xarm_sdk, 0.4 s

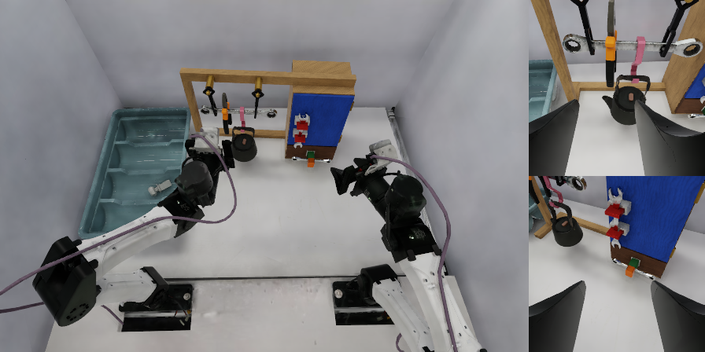R 266 -218 297, 91 40 -9, 40 -92 0, 68. L 349 121 292, 100 -8 3, -8 -100 3, 59. Camera -167 10 942, 53 -2 -85, -2 -100 1
right.set_servo_cartesian([265.8, -217.9, 296.8, -179.0, -84.7, 22.7])
right.set_gripper_position(625)
left.set_servo_cartesian([348.7, 120.9, 292.0, 43.8, -87.4, 131.4])
left.set_gripper_position(545)

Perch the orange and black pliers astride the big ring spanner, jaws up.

right.set_servo_cartesian([267.7, -218.1, 294.9, -175.6, -84.6, 18.8])
right.set_gripper_position(629)
left.set_servo_cartesian([340.1, 125.3, 278.5, 221.5, -89.9, -45.2])
left.set_gripper_position(553)
